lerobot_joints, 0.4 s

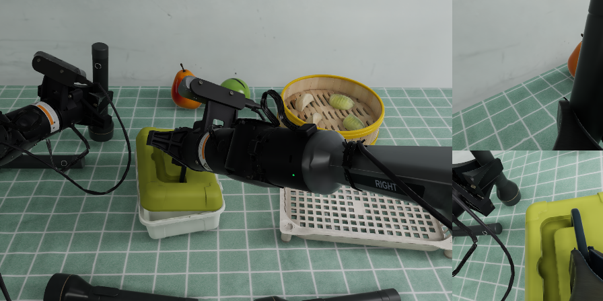R joints 43 123 -91 -48 12 86, 460 84 125, 68 43 -59, 17 -88 -45, 8. L joints 6 132 -89 55 -38 -32, 623 246 118, 88 -42 -24, -46 -87 -17, 22. Camera 12 30 522, 74 -3 -67, -2 -100 2
{"right_j1.pos": 43.0, "right_j2.pos": 123.3, "right_j3.pos": -91.2, "right_j4.pos": -47.6, "right_j5.pos": 12.2, "right_j6.pos": 86.3, "right_grip.pos": 8, "left_j1.pos": 5.6, "left_j2.pos": 132.2, "left_j3.pos": -89.2, "left_j4.pos": 55.4, "left_j5.pos": -38.0, "left_j6.pos": -31.8, "left_grip.pos": 22}

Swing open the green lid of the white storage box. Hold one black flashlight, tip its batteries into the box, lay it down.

{"right_j1.pos": 32.0, "right_j2.pos": 118.1, "right_j3.pos": -75.6, "right_j4.pos": -39.3, "right_j5.pos": -19.9, "right_j6.pos": 93.1, "right_grip.pos": 0, "left_j1.pos": 0.7, "left_j2.pos": 116.3, "left_j3.pos": -76.2, "left_j4.pos": 60.7, "left_j5.pos": -35.8, "left_j6.pos": -11.7, "left_grip.pos": 0}
